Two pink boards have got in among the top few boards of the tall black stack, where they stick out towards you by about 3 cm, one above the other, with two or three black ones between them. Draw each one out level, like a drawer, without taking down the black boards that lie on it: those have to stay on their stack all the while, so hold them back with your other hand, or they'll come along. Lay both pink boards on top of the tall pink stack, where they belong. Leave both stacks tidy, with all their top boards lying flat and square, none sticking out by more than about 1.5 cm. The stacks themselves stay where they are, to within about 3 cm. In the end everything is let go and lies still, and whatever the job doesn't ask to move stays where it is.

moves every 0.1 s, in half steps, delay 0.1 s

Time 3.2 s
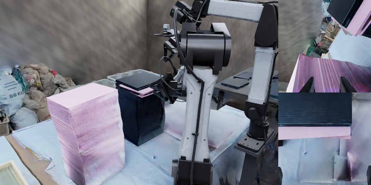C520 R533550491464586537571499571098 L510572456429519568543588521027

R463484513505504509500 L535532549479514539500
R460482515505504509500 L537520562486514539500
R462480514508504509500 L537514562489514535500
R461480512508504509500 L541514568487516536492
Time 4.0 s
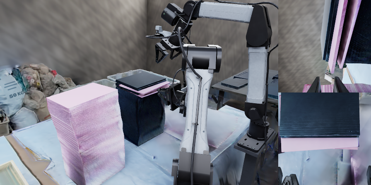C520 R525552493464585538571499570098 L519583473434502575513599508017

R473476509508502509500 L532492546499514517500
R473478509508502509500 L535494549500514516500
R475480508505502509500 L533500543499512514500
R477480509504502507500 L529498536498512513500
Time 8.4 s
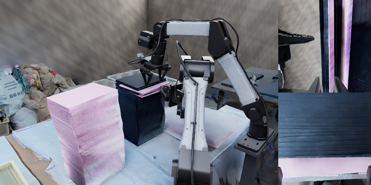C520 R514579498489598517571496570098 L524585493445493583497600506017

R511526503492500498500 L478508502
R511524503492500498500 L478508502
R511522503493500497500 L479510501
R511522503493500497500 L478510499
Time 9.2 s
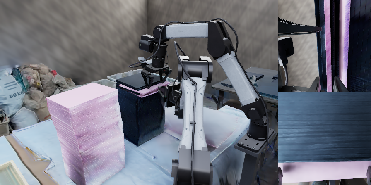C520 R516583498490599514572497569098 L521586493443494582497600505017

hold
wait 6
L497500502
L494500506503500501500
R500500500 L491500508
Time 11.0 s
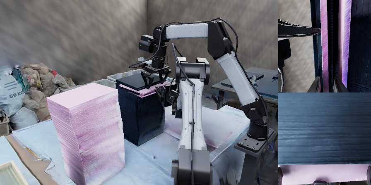C520 R515584498490599514572498570098 L518587496443494582497600506017

L487496513
L490494511
L495494508
L496494505
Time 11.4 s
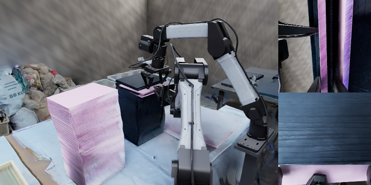C520 R515584499490599514572498570098 L516587498443494582497600505017

L498496504
L498496504
L497496502
L497496502
L497498502
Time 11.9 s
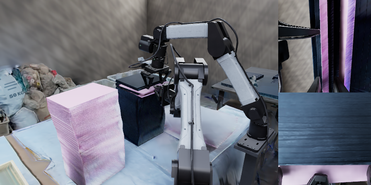C520 R515584499490599514572498570098 L516587498444493582497600506017

hold
hold
hold
hold
L500500500500500500483
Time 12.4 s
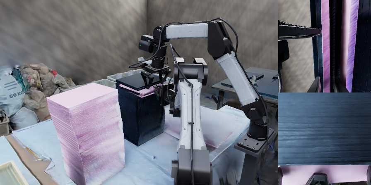C520 R515584499490599514572498570098 L516587498443493582497600506017

L500500500500500500483
L500498500500500500495
L500498500498500501495
L500498500498500501495
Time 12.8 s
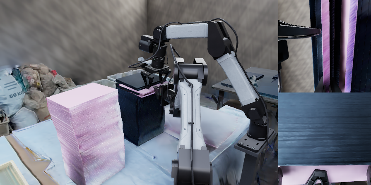C520 R515584499490599514572498570098 L516587498443493582497600506006

L508498493
R498502501 L516498488
L530500477
R499502503 L543500467
R498498504 L555502452
R498496504 L568502442
R496496505 L578502436
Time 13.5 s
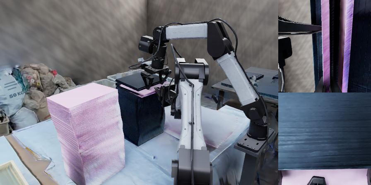C520 R515585498490599513572498570098 L517587495443492582497600507006

R494496506 L583502433
R492496507 L585502432
R494496509 L586500434
R492496510 L588498433
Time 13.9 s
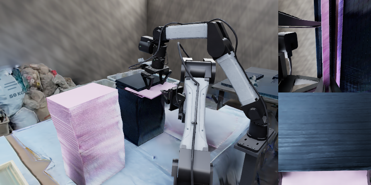C520 R516585498491599512571498570098 L525588487441492580497600507006

R492496510 L587498431
R494496509 L587496431498506501495
R494496509 L585496432498506501495
R494496506 L582494434498506501495
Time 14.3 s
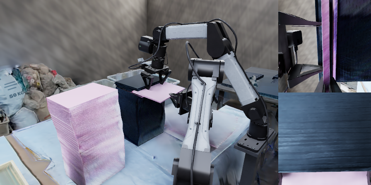C520 R515585498491599513571498570098 L532589480441493580497600507006

R498498504 L579492433
L569484425
L564476417496504500495
R503496498 L535456411
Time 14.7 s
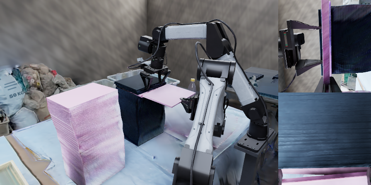C520 R514585499490599513571498570098 L545591470444494583496600504006

R504496500 L503436409504496495495
R504496500 L487436421508494493495
R503496498 L477434423508494493495
R502496499 L472436419505498492495
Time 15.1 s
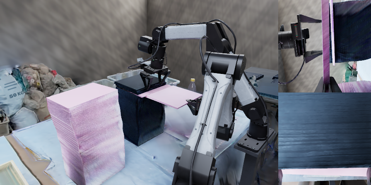C520 R514585499490599513571498570098 L547587458445496583495600502006

R502496499 L469434414506498491495
R502496499 L479444438508498490495
R503496498 L477450439508500490495
R503496498 L468454433505500492495
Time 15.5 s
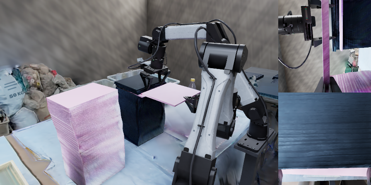C520 R514585499490599513571498570098 L542580448444496582496600502006

R505496497 L461446421505500492495
R505496497 L474452441509500492495
R507496496 L467454445509500492495
R507496496 L459460443505502492495
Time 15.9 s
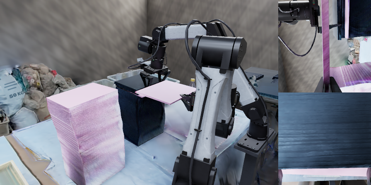C520 R514585499490599513571498570098 L536575439443497582497600501006

R508496493 L444450435505502492495
R508494493 L459454452512502488495
R508494493 L452458464510502489495
R508490493 L443468467506504494495
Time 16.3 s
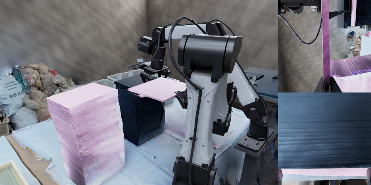C520 R514585499490599513571498570098 L530569432443498582498600501006

R508490493 L428458462508504493495
R506486494 L452462471511504491495
R506484494 L454468481509508492495
R508484493 L444474489506508494495
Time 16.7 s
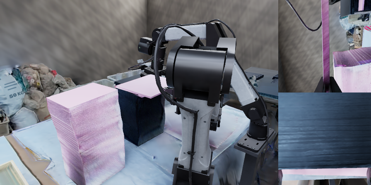C520 R515586499491599512571498570098 L519564427442499581499600500006

R506484494 L429468487508508493495
R502490496 L457472491510510494495
R501498497 L461476498510512494495
L452484501507512496495
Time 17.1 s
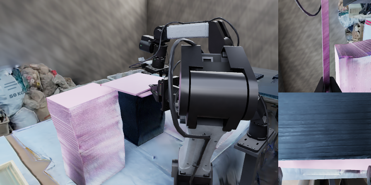C520 R516584498490599513571498570098 L507561426441501581501600499006

L432480499507510496495
L461474501511512495495
L465472507512514497495
L455470511513514499495
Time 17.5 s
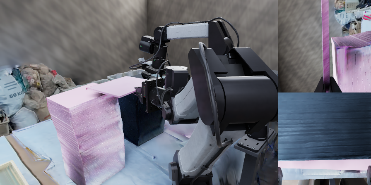C520 R516585498490599513571498570098 L495563425440505580503600496006

L435470512513510499495
L462468514512512500495
L465468516513514502495
L454468516514514503495
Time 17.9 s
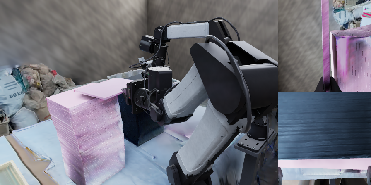C520 R516584498490599513572498570098 L483564425441506580505600496006

L437474515513510502495
L457474514511510503495
L470472516511512503495
L473468514512510504495
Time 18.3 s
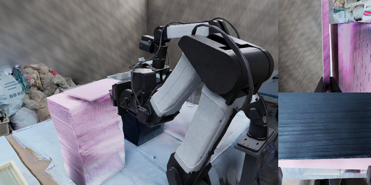C520 R516584498490599513572498570098 L473565426442507581507600497006

L470468511512508504495
L476470510512506504495
L482470509510506505495
L486468508510504505495
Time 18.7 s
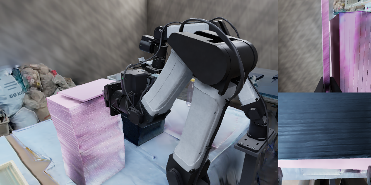C520 R516584498490599513572498570098 L467566427444506582507600497006

L485468507510504505495
L485466507510502505495
L484466505510502505495
L486466504510502505495
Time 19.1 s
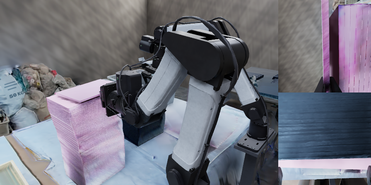C520 R516584498490599513572498570098 L465567428444507583508600497006

L490466503510502505495
L495466503510502505495
L499464503511502507495
L499462503511502507495
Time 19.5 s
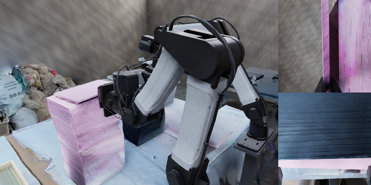C520 R516584498490599513572498570098 L463567428445507583508600497006

L499464503510500505495
L499466503509500506495
L498470501509500506495
L500478500507500503495
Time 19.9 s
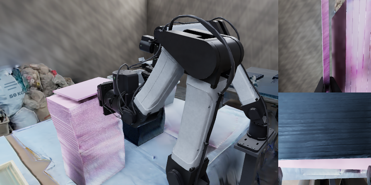C520 R516584498490599513572498570098 L463565429445504584507600499006

L502486499
L502490499
L502492499
L502494499
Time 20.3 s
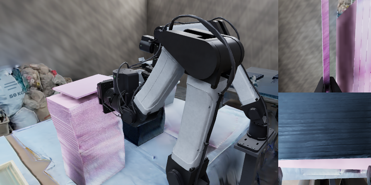C520 R516584498490599513572498570098 L462564429445502584506600501006

hold
hold
hold
hold
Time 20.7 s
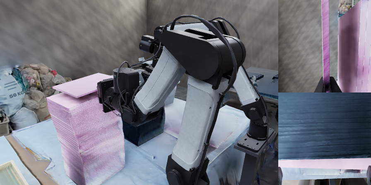C520 R516584498490599513572498570098 L463563429445501584506600502006

hold
L490506495
L480512491497502499495
L479514492
L482518497496504498495
L484524500495504496495
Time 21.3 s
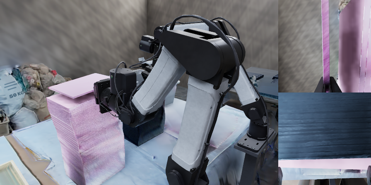C520 R516584498490599513572498570098 L460563427444501583505600502006

L484526500494504494495
L486526499494504494495
L488528500494504494495
L489536502491502494495
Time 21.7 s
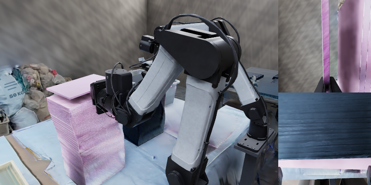C520 R516584498490599513572498570098 L458563426446502584506600502006

L492538502491502494495
L494532501494502494495
L494524501495502496495
L497522502495502496495
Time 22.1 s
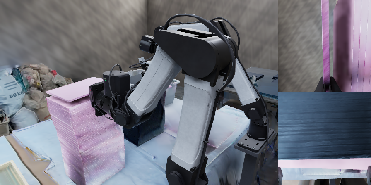C520 R516584498490599513572498570098 L457565426446504584508600500006

L497520502495500496495
L497520502495500496495
L497518502
L497512502
